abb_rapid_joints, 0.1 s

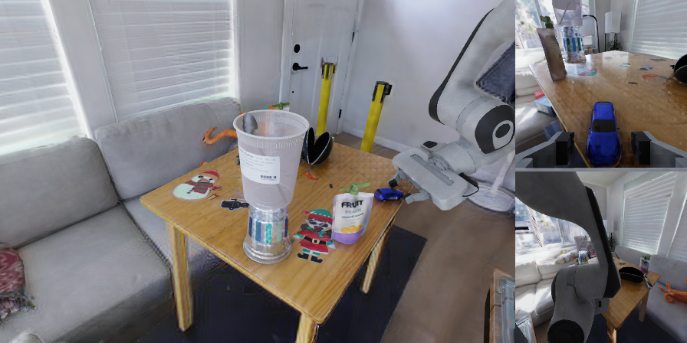R joints -35 28 1 -146 97 121 -129, 383 -103 21, 61 61 -50, 70 -71 -1, 53. Camera 332 592 431, 49 -71 -52, -82 -57 1
MoveAbsJ [-35.4,28.3,0.7,-146.4,97.1,121.2,-128.5], vmax, fine, tool0;
g_MoveTo 52.7;

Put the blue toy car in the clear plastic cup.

MoveAbsJ [-35.5,28.2,0.6,-146.4,96.9,121.1,-128.5], vmax, fine, tool0;
g_MoveTo 49.7;
